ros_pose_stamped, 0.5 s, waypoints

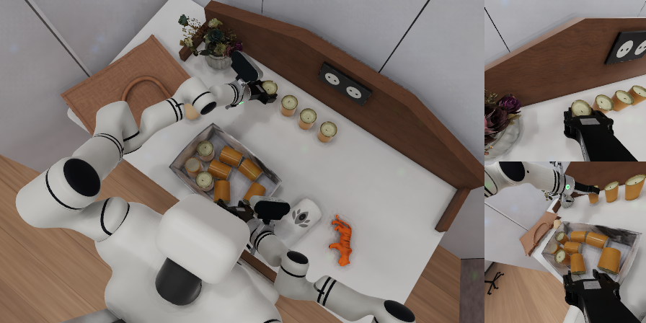R 187 66 79, 19 67 -72, 51 -69 -51, 61. L 551 192 61, 67 -19 -72, -27 -96 1, 51. Camera 76 -66 1118, 22 17 -96, 59 -81 -1
right_pose: {position: {x: 0.1873, y: 0.0659, z: 0.0786}, orientation: {x: -0.901, y: -0.217, z: -0.185, w: 0.326}}
right_gripper: {position: 0.0608}
left_pose: {position: {x: 0.5506, y: 0.1924, z: 0.0612}, orientation: {x: 0.918, y: -0.126, z: 0.372, w: 0.055}}
left_gripper: {position: 0.0511}

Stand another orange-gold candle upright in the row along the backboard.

right_pose: {position: {x: 0.1877, y: 0.0664, z: 0.0792}, orientation: {x: -0.902, y: -0.216, z: -0.183, w: 0.325}}
right_gripper: {position: 0.0615}
left_pose: {position: {x: 0.5506, y: 0.1940, z: 0.0474}, orientation: {x: 0.923, y: -0.128, z: 0.358, w: 0.052}}
left_gripper: {position: 0.0372}
